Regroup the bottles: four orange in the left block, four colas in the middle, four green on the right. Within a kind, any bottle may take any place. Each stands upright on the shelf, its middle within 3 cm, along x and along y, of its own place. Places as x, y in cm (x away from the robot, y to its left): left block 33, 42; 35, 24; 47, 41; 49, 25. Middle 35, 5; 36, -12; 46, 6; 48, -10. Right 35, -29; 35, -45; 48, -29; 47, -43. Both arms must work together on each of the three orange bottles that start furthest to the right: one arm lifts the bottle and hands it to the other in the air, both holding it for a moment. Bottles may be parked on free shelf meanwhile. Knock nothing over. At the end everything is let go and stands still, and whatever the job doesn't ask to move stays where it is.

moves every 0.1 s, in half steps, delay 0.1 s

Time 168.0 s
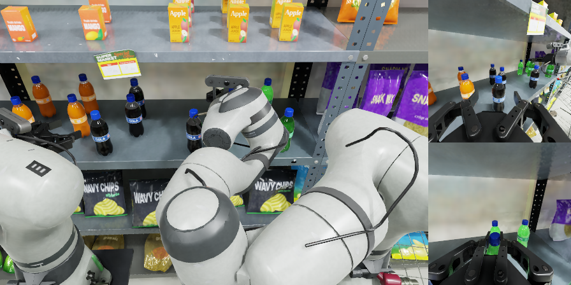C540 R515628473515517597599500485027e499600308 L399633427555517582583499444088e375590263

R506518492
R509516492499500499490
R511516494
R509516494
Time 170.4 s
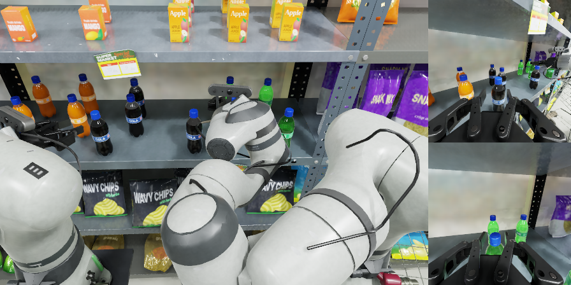C540 R516634472515517597599500485051e500602307 L400633429555517582583499444053e372590265

R496500487e499480490 L507500507e483490511
R497502475 L507500507e484490513
R493498456 L508502506
R494496445 L506500506
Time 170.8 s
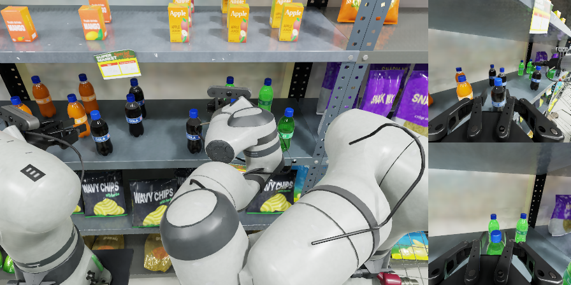C540 R515634469514517597599500486050e501599304 L402633431555517582583499445050e369590267

R492500435499496501500 L504500504
R490498432499494501500 L504500504
R484496432499486501500 L504500501
R475496432500482500500 L503500500
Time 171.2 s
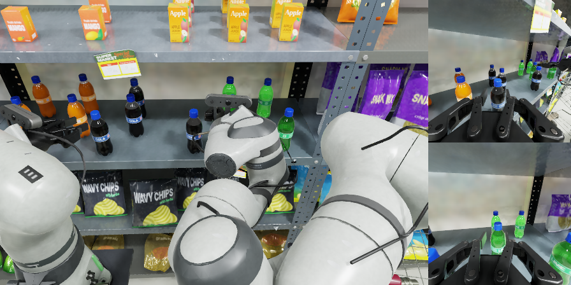C540 R513634457510518598599500489050e508597291 L403633432555517582583499445050e367590269

R470496437499480499500
R467494443500482500500e539484454
R458496451499488501500
R461500457500494500500
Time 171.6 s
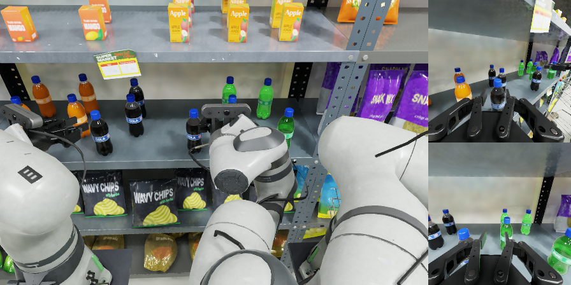C540 R506633444497519598600500503050e517595280 L403633432555517582583499445050e367589269

R459500467
R459498473501502499500
R463500483500506500500
R463500488500506500500
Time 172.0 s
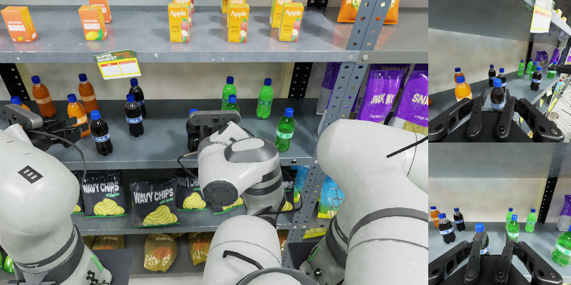C540 R498633438496519598600500505050e523592274 L403633432554517582583499445050e367589269

R468500493500506500500
R470500493503506500500
R473500493501506499500 Le493492504
R473500493501506499500 Le493490504
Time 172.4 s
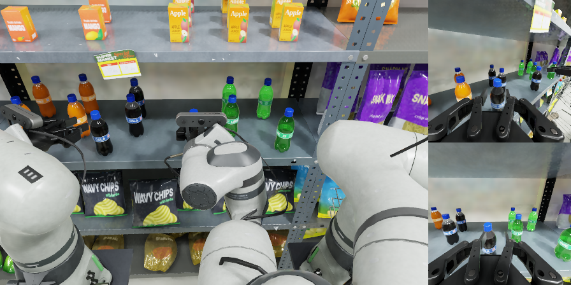C540 R491633435500518598600500500050e524590272 L403633432554517582583499445050e367589269

R479500495500506500500
R480500497
R489500497500504500500
R492500500
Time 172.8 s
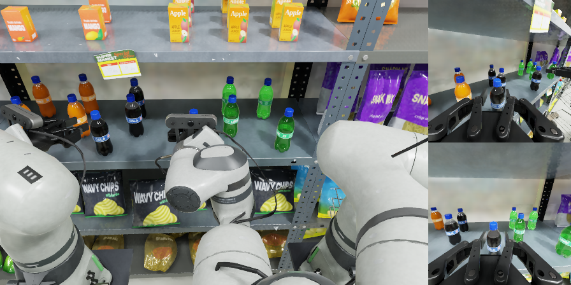C540 R487633434503518598600500496050e525589272 L403633432554517582583499445050e367588269

R487502498501504499500
R487500498
R489498500
R487498498500502500500
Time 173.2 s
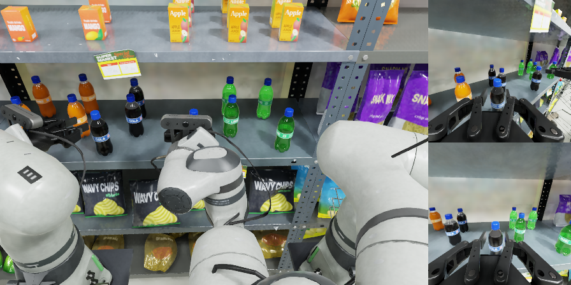C540 R485634434506518598600500494050e525589272 L403633432554517582583499445050e366588269

R492500500
R494500500
hold
hold
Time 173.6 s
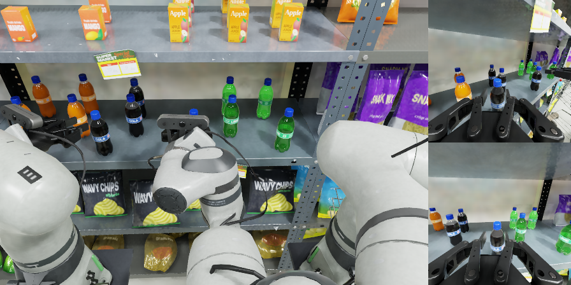C540 R483633434507518598600500493050e524589272 L403633432554517582583499445050e366588270

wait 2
R501500513 L507500513
R503500525 L514500523
R502500537 L519502531
R498500538 L519504531
R498500533 L515502527
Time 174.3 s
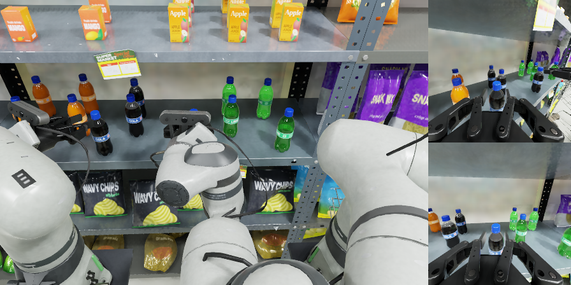C540 R484633438507518598600500493050e521589275 L406633435555517582583500445050e361589274

R497500528 L514500523
R500500525 L511500520
R498500524 L511500517
R498500516 L507500510
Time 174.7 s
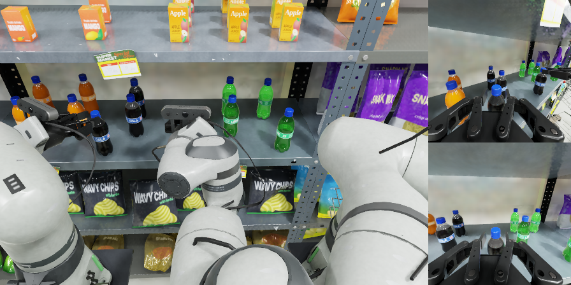C540 R485634445507518598600500493050e516591280 L409633441554517582583500445050e355590283

R497498511 L506500509
R497498511 L504500510
R500498511 L504498510
R498500516 L506500511
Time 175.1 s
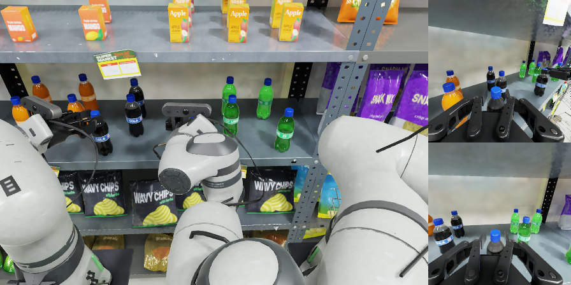C540 R485633446507518598600500493050e514591282 L410633442554517582583500445050e353590286

R497500514 L506500511
R497500514 L508500511
R498500510 L506500509
R499500504
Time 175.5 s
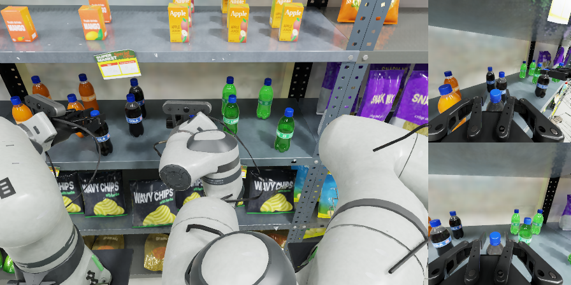C540 R485634449507518598600500493050e512592284 L412633445554517582583500445050e351591290

hold
hold
hold
hold
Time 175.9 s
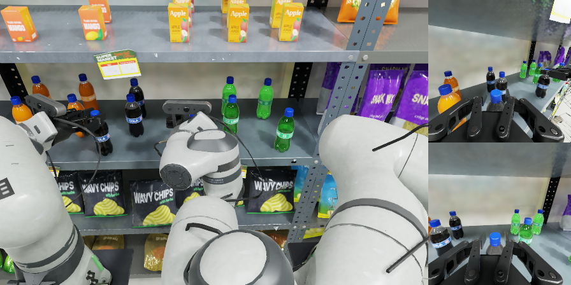C540 R485634450506518598600500494050e512592284 L412633445554517582583499445050e350591290

hold
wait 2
R500500500501502501460 L499500499500500500460
R500500500501500501460 L500500500500500500460
R500500500500500500460 L500500500500500500460
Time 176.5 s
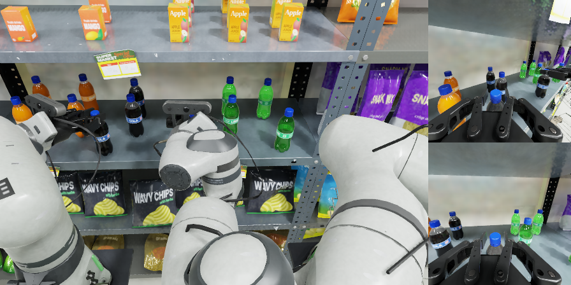C540 R485633450507518598600500493047e512592284 L412633445554517582583499445047e350591290

R501500501500500500463 L500500500500500500463
R501500501500500500473 L500500500500500500472
R500500500500500500474 L500500500500500500473
R500500500500500500474 L500500500500500500473
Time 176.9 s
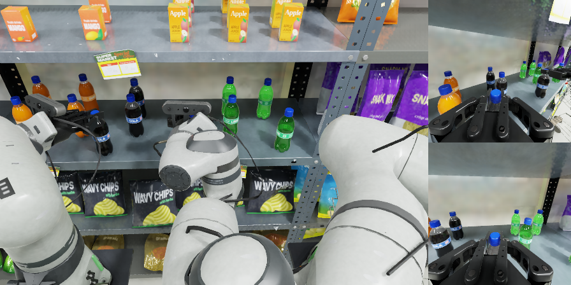C540 R485633450507517598600500493026e512592284 L412633445554517582583499445027e350591290

R500500500500500500474 L500500500500500500473
R499486501 L500494500
R500472503 L500486500
R494462520500498500490 L500478500
R490464535 L499474499
R484476558500494500490 L497478497
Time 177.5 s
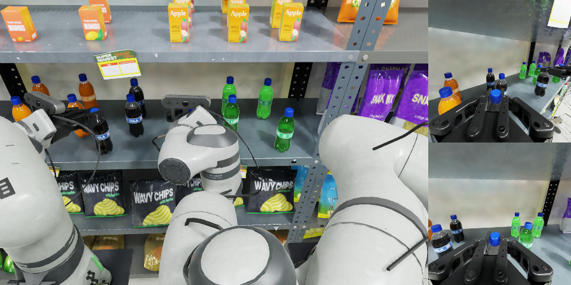C540 R484629452506517598600500494026e510590286 L412631445555517582583499445027e350590290

R478482569500492500490 L497478497500502500490
R475488572500492500490 L496480496
R477488570501492499490 L493482496499504501490
R472494566501492499490 L492486494
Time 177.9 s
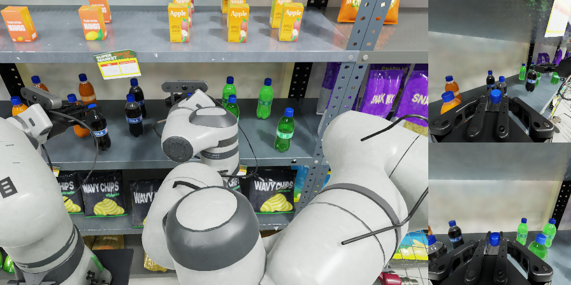C540 R480626465502518598600500498026e502589299 L411627445555517581583500444027e351587288

R477496568500492500490 L493486493500504500490
R477498570500492500490 L493488493501504499490e514508478
R474496570500492500490 L490488493501506499490
R475496566501492499490 L487490496
